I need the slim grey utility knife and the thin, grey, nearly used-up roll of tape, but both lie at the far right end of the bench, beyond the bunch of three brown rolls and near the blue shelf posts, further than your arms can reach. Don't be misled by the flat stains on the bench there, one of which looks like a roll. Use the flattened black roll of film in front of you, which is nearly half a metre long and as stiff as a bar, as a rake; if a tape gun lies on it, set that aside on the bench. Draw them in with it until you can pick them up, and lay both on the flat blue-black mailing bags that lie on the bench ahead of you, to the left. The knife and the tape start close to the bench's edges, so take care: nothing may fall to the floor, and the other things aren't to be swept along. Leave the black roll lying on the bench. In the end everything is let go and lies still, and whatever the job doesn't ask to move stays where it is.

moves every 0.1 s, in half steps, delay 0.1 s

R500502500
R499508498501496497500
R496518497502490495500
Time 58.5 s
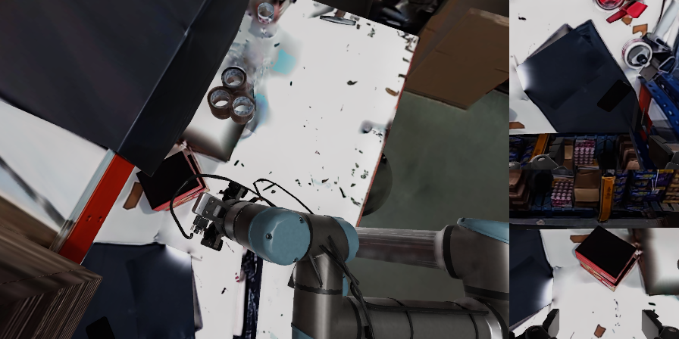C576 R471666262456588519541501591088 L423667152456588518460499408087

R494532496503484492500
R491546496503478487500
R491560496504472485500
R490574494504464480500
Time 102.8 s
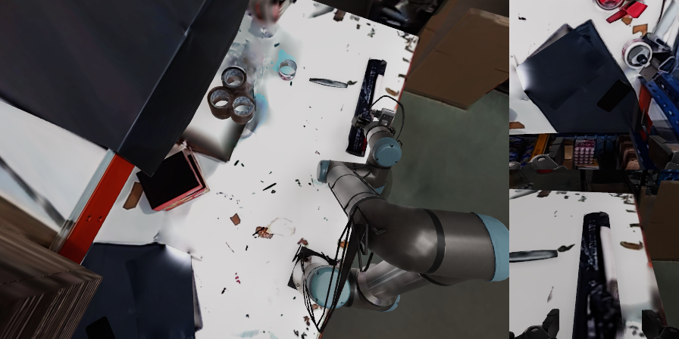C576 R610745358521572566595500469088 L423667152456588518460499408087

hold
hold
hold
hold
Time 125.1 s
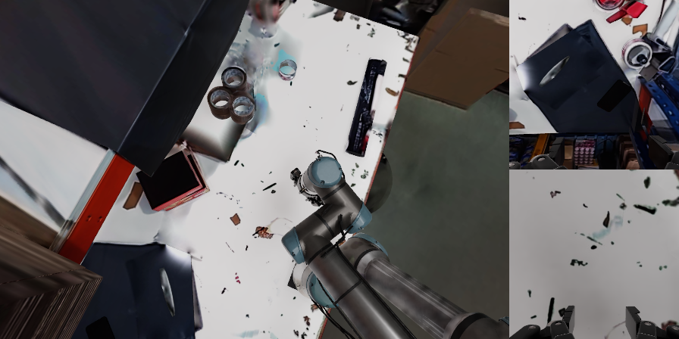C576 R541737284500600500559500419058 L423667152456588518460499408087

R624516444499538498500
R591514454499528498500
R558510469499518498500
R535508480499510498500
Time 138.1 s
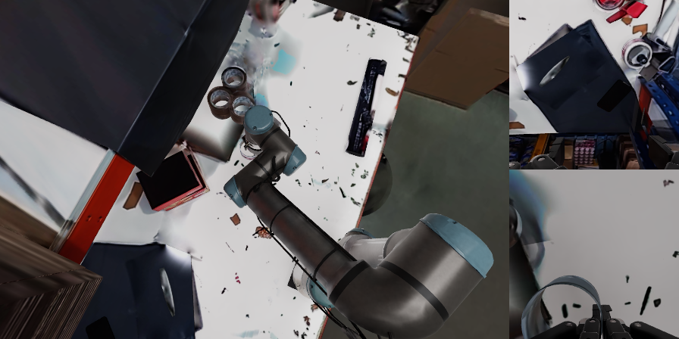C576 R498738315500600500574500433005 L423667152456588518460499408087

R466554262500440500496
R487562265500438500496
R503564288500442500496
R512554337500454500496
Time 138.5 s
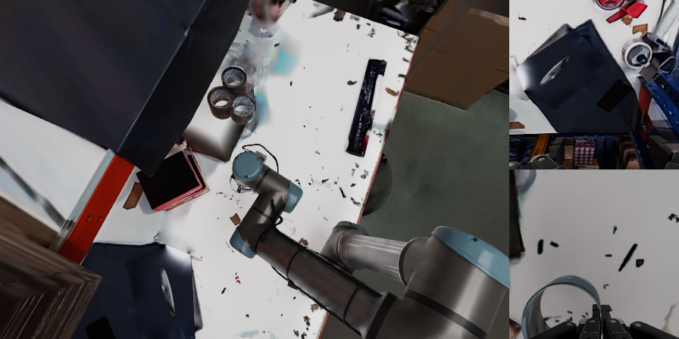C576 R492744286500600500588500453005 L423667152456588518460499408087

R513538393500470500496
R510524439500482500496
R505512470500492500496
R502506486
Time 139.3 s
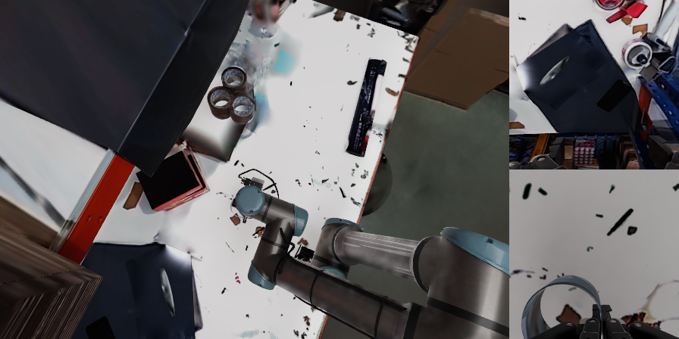C576 R493750269500600500595500468005 L423667152456588518460499408087

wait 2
R482496500500496500496
R435488495500490500496
R364478483500478500496
R281470460500466500496
R305476464500470500496
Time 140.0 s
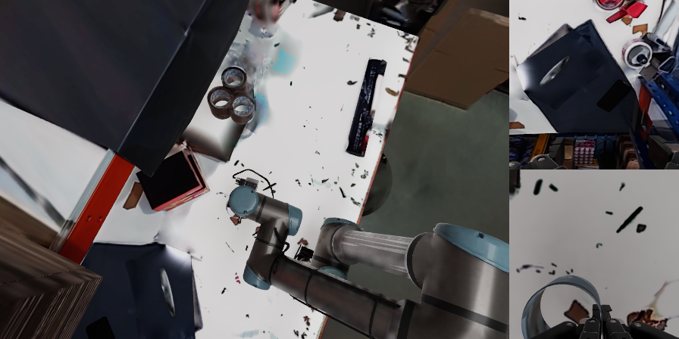C576 R487749269500600500596500472005 L423667152456588518460499408087

R248480430500462500496
R307490440500472500496
R250500399500462500496
R308502415500470500496
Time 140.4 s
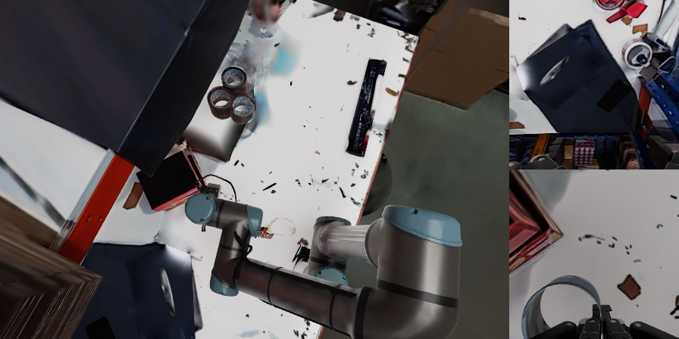C576 R463746264500600500599500484005 L423667152456588518460499408087

R255516368500462500496
R311516391500470500496
R270534340500462500496
R325530371500472500496
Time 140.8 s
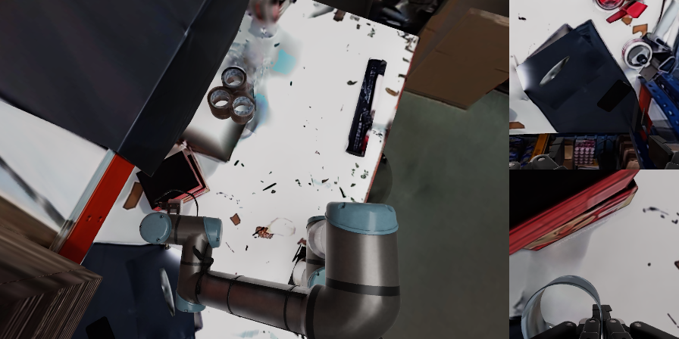C576 R434747250500600500600500500005 L423667152456588518460499408087

R299546328500466500496
R351538364500474500496
R340550332500470500496
R350556327500470500496
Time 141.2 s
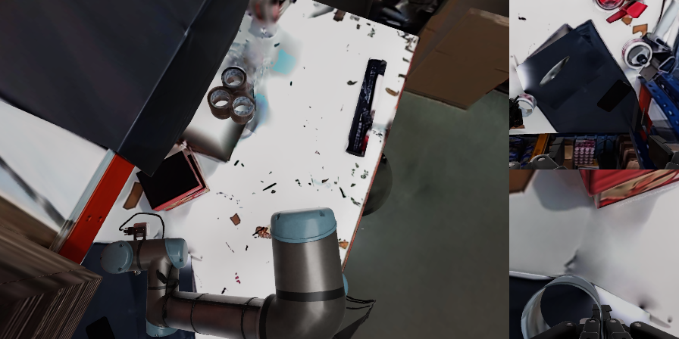C576 R412751232500600500599500513005 L423667152456588518460499408087

R374552344500474500496
R410540384500480500496
R446526424500488500496
R470514459500494500496
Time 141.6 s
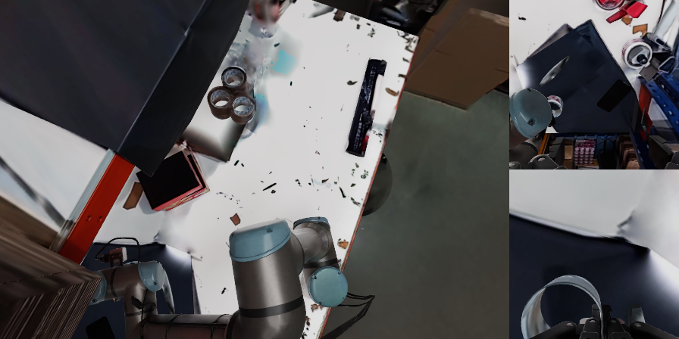C576 R397757216500600500597500522005 L423667152456588518460499408087

R485508479
R493504490
R497502495
hold
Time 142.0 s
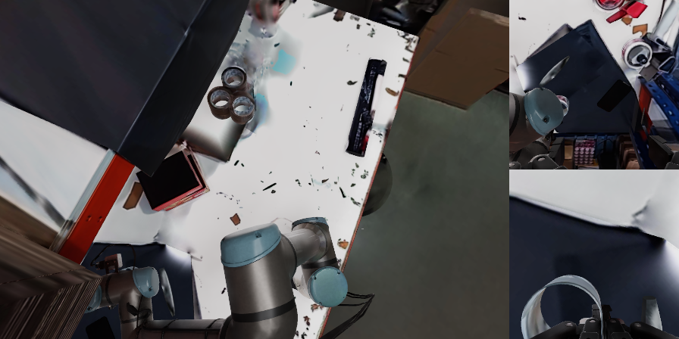C576 R394758211500600500597500525005 L423667152456588518460499408087

hold
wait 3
R501512502
R501524502
R501536502
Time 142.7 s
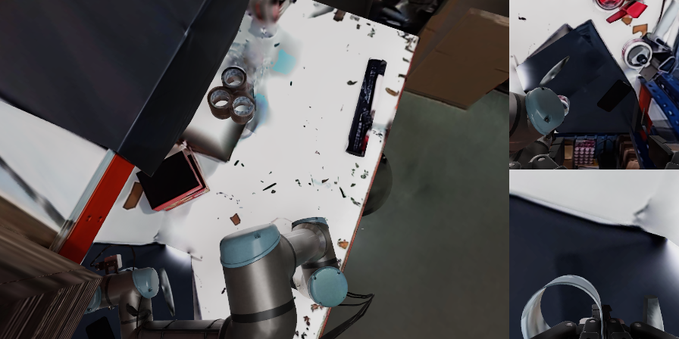C576 R394759210500600500597500525005 L423667152456588518460499408087

R501540502
R501532502500500500536
R501522502500500500536
R501514502500500500536
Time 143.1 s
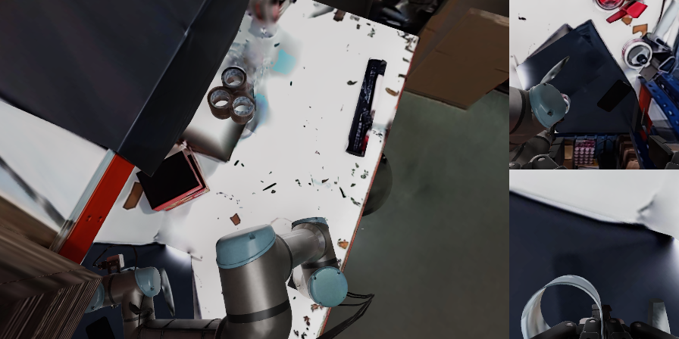C576 R393762210500600500597500525005 L423667152456588518460499408087

R503508501500500500536
R504506503500500500530
R504504503500500500516
hold
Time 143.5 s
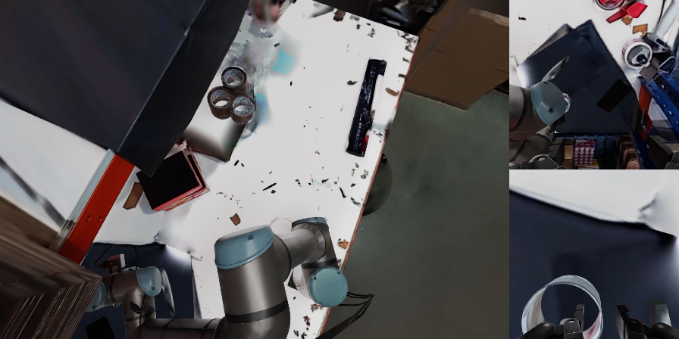C576 R393764210500600500597500525039 L423667152456588518460499408087

hold
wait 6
R499486498
R499474498
R497462499
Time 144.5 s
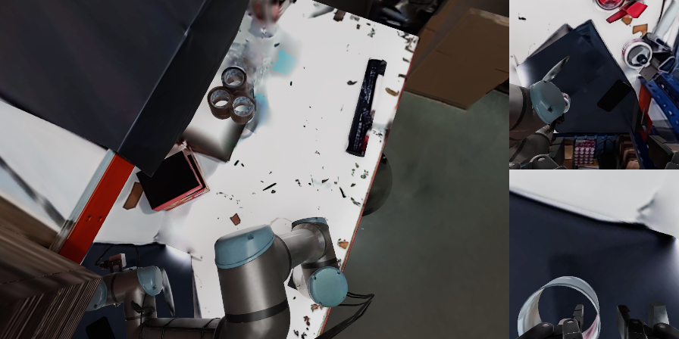C576 R394764211500600500597500525040 L423667152456588518460499408087

R497452499
R497450499
R497448499
R497448499
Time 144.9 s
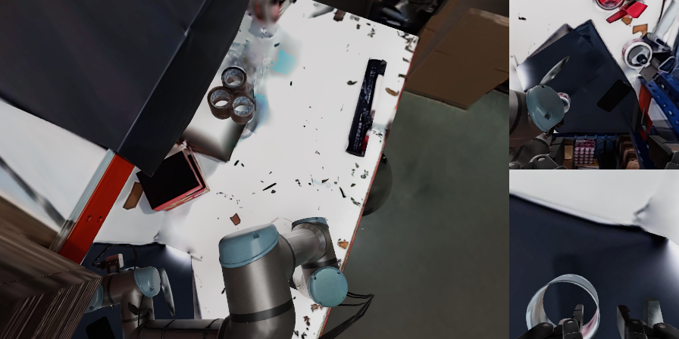C576 R394759211500600500597500525040 L423667152456588518460499408087

R497446499
R499456498
R502458504500500500540
R505458506500500500540
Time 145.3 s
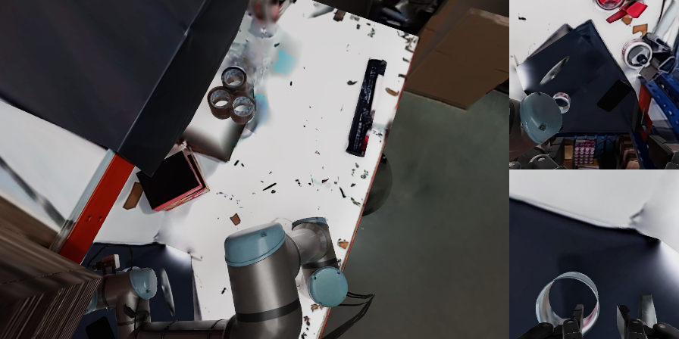C576 R394754211500600500597500525040 L423667152456588518460499408087

R509456509500500500540
R511454513500500500540
R512452514500500500540
R513452516500500500526
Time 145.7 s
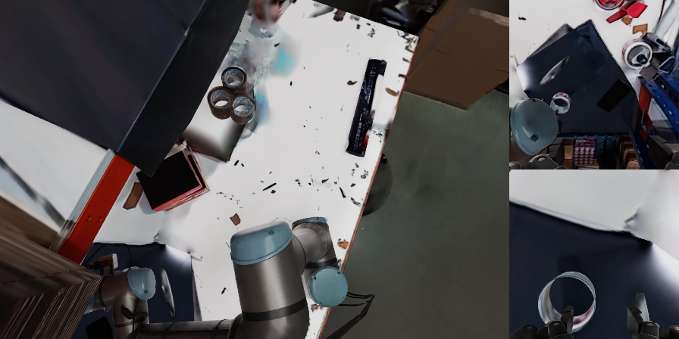C576 R395749212501600500597499525068 L423667152456588518460499408087

R508462512500500500513
R509462513500500500508
R511460513
R511458513
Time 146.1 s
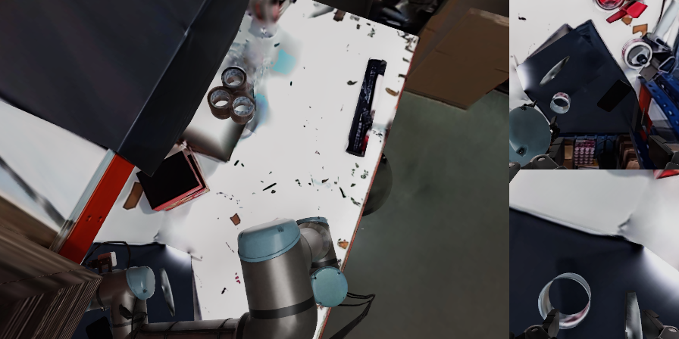C576 R396744213501600500597499525088 L423667152456588518460499408087

R512454514
R512454514
R513452516
R510462511
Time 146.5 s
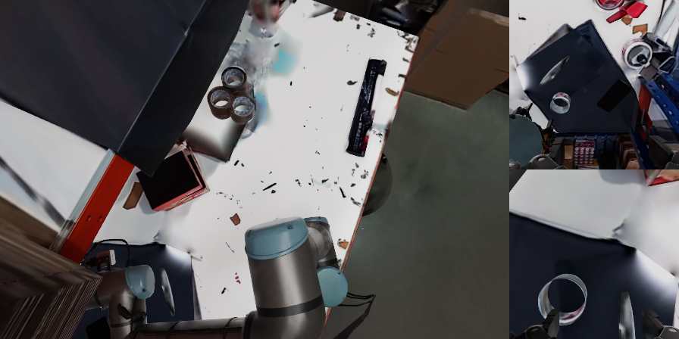C576 R398739215501600500597499525088 L423667152456588518460499408087

R506472508
R503482505
R501490502
R500494500
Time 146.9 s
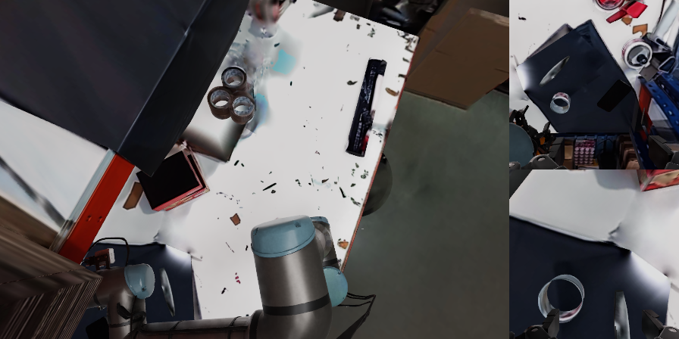C576 R399736216501600500597499525088 L423667152456588518460499408087

hold
hold
hold
hold
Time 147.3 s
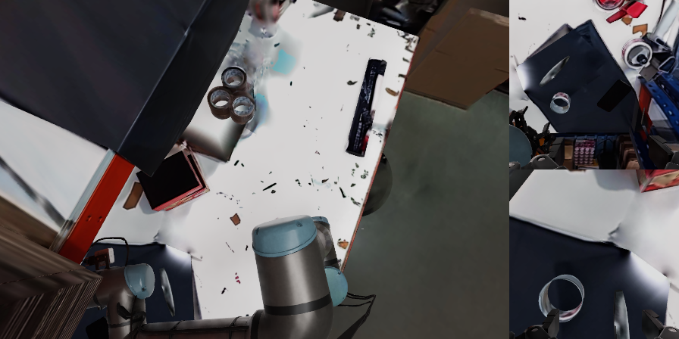C576 R399735216501600500597499525088 L423667152456588518460499408087

hold
hold
hold
hold
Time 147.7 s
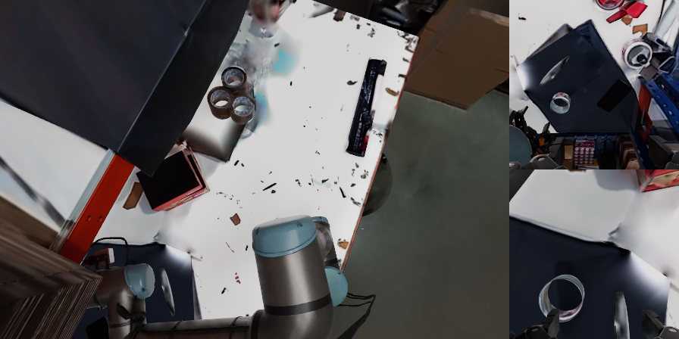C576 R399735216501600500597499525088 L423667152456588518460499408087

hold
hold
hold
hold
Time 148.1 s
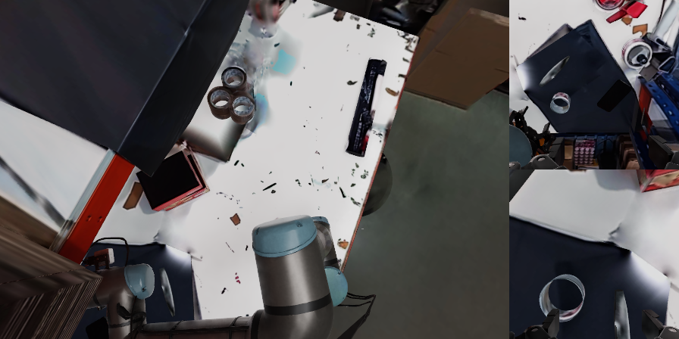C576 R399735216500600500597500525088 L423667152456588518460499408087

hold
hold
hold
